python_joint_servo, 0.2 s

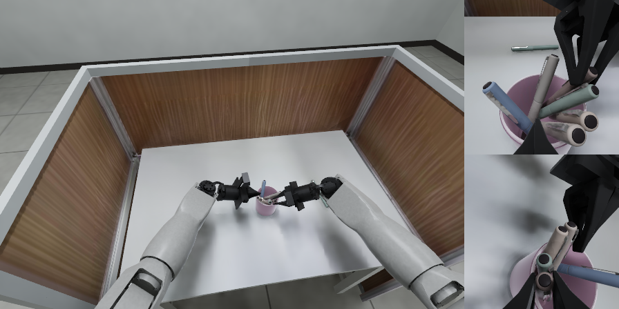R joints -24 -29 37 68 13 29 57, 597 -95 116, 8 81 -58, 85 26 47, 15. L joints 25 12 -31 -52 5 -10 58, 634 -31 106, 16 -92 -34, -99 -17 -1, 0. Torso joints -170. Base. Camera 158 61 879, 66 1 -75, 0 -100 -1
right.servo_j([-0.412, -0.507, 0.652, 1.186, 0.219, 0.511, 0.995])
right.gripper.move(0.015)
left.servo_j([0.436, 0.206, -0.539, -0.910, 0.081, -0.179, 1.019])
left.gripper.move(0.000)
torso.move(-0.170)
base.move(0.000, 0.000, 0.000)

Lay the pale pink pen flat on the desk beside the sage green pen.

right.servo_j([-0.408, -0.511, 0.651, 1.198, 0.217, 0.504, 0.997])
right.gripper.move(0.007)
left.servo_j([0.434, 0.208, -0.540, -0.914, 0.079, -0.166, 1.018])
base.move(0.000, 0.000, -0.001)
